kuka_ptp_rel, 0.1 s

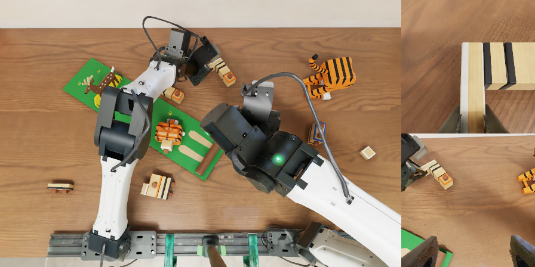R joints 51 80 71 -52 44 44, 295 -87 265, 76 -20 -62, -17 -98 11, 59. L joints -18 142 108 -17 27 33, 556 1 44, 40 -59 -70, -85 -52 -4, 15. Camera 65 33 784, 33 -1 -95, -1 -100 0

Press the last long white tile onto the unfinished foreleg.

R: GRIP(59.3)
L: PTP_REL {A1 -0.02, A2 0.28, A3 -0.25, A4 0.61, A5 0.01, A6 -0.04}
L: GRIP(0.0)
